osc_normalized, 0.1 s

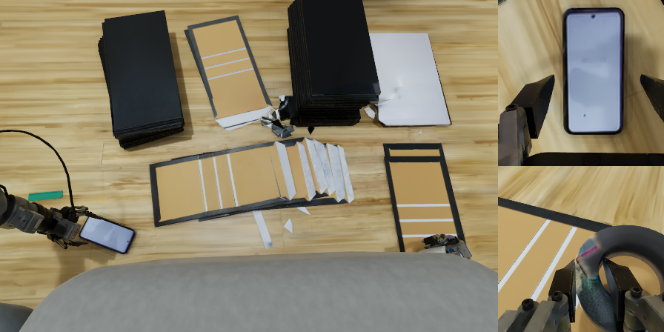R 104 -625 85, 33 -75 -58, -92 -40 -1, 25. L 168 466 95, -13 -35 -93, -93 37 -1, 74. Camera 96 24 946, 30 -4 -95, -4 -100 3

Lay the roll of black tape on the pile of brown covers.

[0.012, -0.056, -0.063, 0.000, 0.000, 0.000, 1.00, 0.007, 0.021, -0.083, 0.002, -0.001, -0.005, -1.00]
